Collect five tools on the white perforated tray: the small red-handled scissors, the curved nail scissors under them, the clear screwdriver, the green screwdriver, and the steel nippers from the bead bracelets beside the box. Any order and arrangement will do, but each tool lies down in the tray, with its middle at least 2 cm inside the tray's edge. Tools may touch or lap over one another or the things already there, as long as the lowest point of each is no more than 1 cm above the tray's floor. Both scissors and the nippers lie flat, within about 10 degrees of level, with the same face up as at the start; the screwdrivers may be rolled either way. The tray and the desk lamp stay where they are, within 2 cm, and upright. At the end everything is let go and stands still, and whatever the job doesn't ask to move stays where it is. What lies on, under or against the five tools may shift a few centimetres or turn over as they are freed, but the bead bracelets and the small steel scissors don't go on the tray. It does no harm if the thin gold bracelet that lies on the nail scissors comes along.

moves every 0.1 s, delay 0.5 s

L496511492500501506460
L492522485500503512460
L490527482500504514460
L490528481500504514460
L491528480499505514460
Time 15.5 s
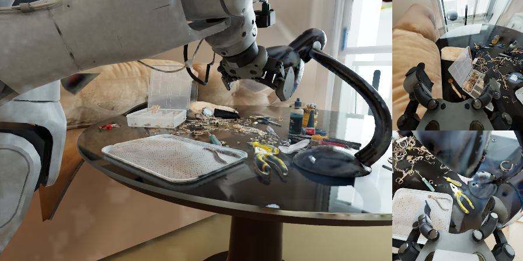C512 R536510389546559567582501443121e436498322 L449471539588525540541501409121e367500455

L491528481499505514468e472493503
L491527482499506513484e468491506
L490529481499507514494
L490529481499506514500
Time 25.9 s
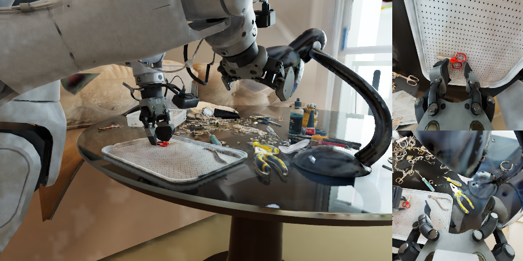C512 R536510389546559567582501443121e436498322 L477548427515598489444500417032e410476487

L501476499e509483511
L501466500e512476514
L502477503
L501493502
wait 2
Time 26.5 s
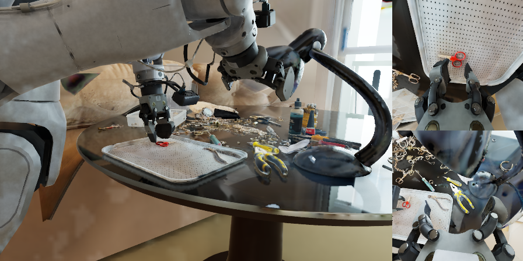C512 R536510389546559567582501443121e436498322 L477544427515598489445499417032e410475487

hold
hold
hold
L491501510502508500486
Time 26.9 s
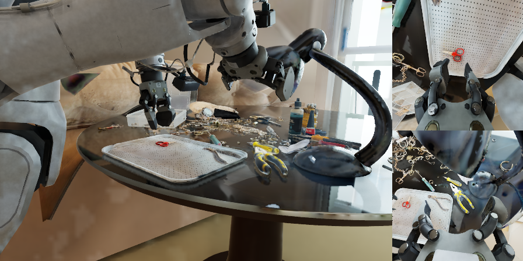C512 R536510389546559567582501443121e436498322 L477537427516598489444500417032e412469491

L483501520504516499486
L480501525505517499491
L480500524504517499500e491476523
L480500524504518500500e492473523
L480500526505518500500
L481500524505518500500
L480501524504518500500
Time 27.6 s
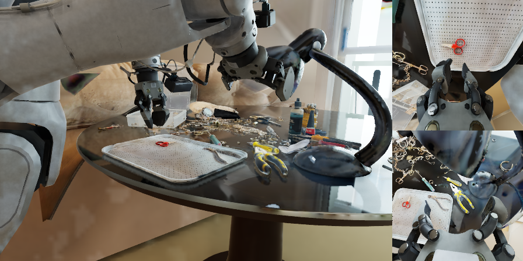C512 R536510389546559567582501443121e436498322 L473537432514599491433503426020e410467495

L481500524504518500500
L480500525504518500500e484481515
L480500524504518500500e483481514
L479501526504517500500
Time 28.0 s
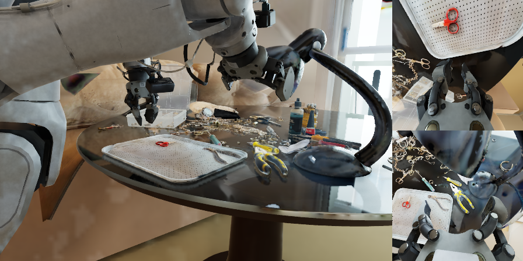C512 R536510389546559567582501443121e436498322 L463538443511599493414507450019e404458504

L480500524503517501500
L479500524504518501500
L480500524504518500500
L479500523503518501500
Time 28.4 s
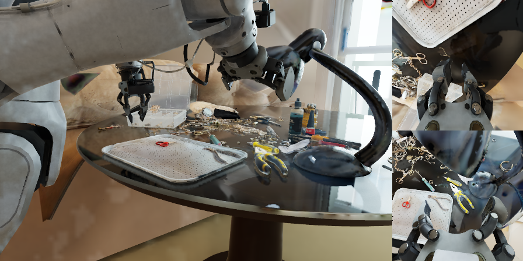C512 R536510389546559567582501443121e436498322 L455538453510599496403509476019e397451510

L479500524503517502500
L479500524503517502500
L479501524503518501500
L479501523503518501500e484477505
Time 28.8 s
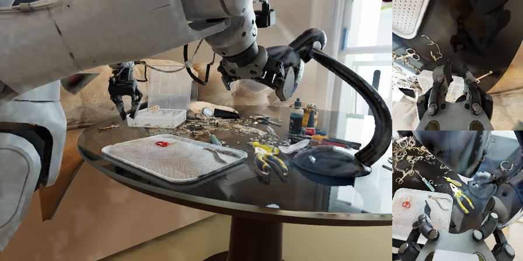C512 R536510389546559567582501443121e436498322 L448538462509600499400509500019e389446513

L486500513501509502500e498476503
L489499514502508502500
L488500516502512501500
L486501516502511501500
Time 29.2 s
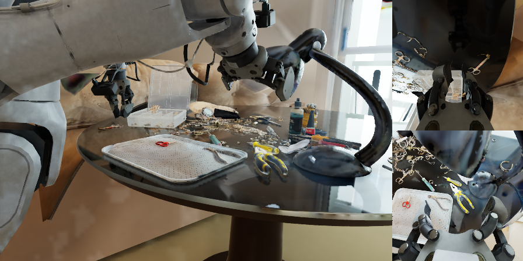C512 R536510389546559567582501443121e436498322 L439538472507600501404506527019e380442516

L492500509501506501500e504482501
L493500507501505501500e509480500
L493500508502506502500
L493500508501506501500
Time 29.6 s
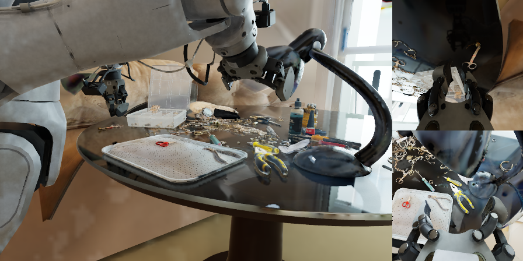C512 R536510389546559567582501443121e436498322 L433538479505600502411504546019e376434517

L494500506501505501500
L494500506501504501500e510481498
L494500505500505501500e514478497
L493500508502505501500
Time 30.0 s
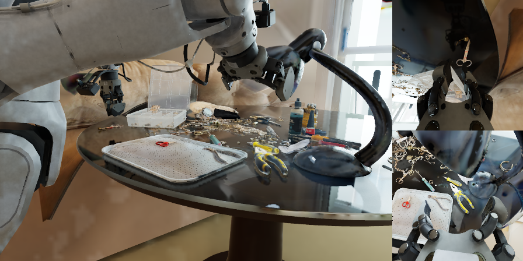C512 R536510389546559567582501443121e436498322 L430538482504600503415502553019e376428517

L495500506501504501500
L497500501e509490498
Le509492498
L499500502
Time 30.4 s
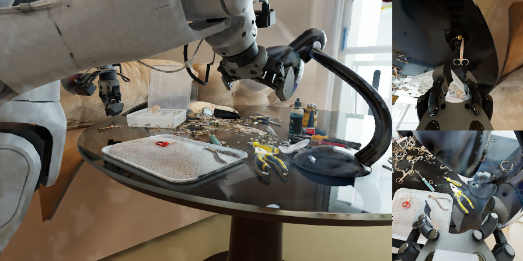C512 R536510389546559567582501443121e436498322 L428538484504600503419501558019e377423517

hold
hold
hold
hold
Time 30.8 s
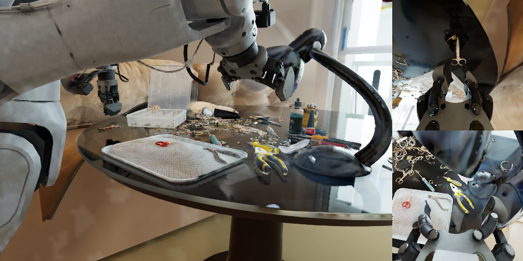C512 R536510389546559567582501443121e436498322 L426538486503600504422500562019e380419516

L500511501
L501521503
L499521502
L499517500e518504498
L500512499e517500497
L498510501
L499507502
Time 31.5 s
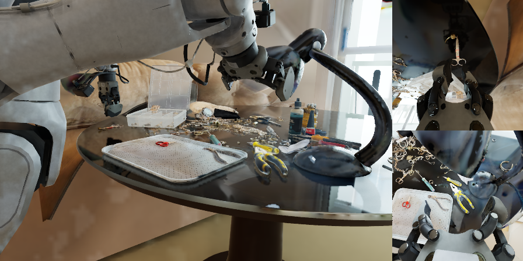C512 R536510389546559567582501443121e436498322 L427540486503600504422500562019e382419516

L498506500
L499505499e509499498
L499504499e510498498
L499502501
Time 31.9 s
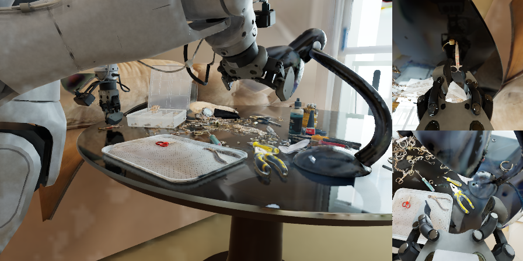C512 R536510389546559567582501443121e436498322 L427547487503600504422500562019e388422516

L500502502
L500502502501499500490
L499502502501499500490
L499502502501500500494
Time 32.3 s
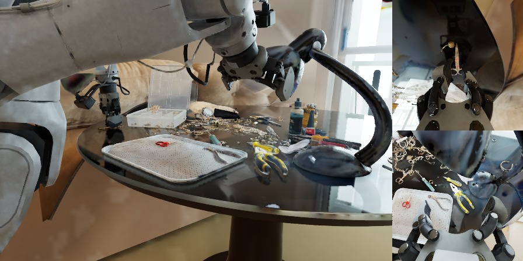C512 R536510389546559567582501443121e436498322 L427549486503600504422500562019e390422515

L498501501
L498501500
L498501500
L497500501500500500493
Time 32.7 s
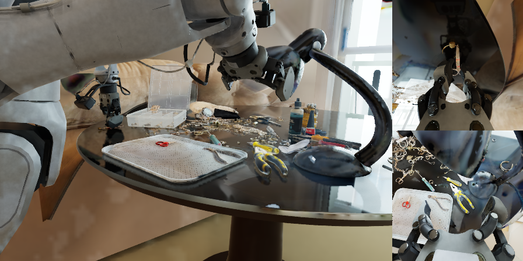C512 R536510389546559567582501443121e436498322 L427549487504600504422500562009e391422515

L497498502500500500493
L496497505500500501494
L496496506500500501494e500491499
L498492506500500500494
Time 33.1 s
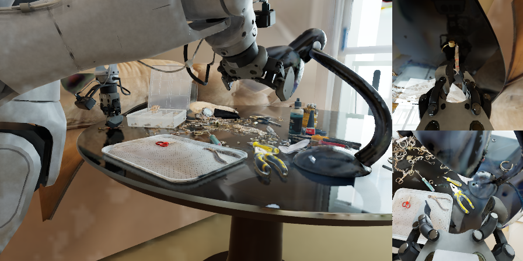C512 R536510389546559567582501443121e436498322 L427549487504600505422500562009e391422515

L498488505
L499480502
L500474501
L502483500
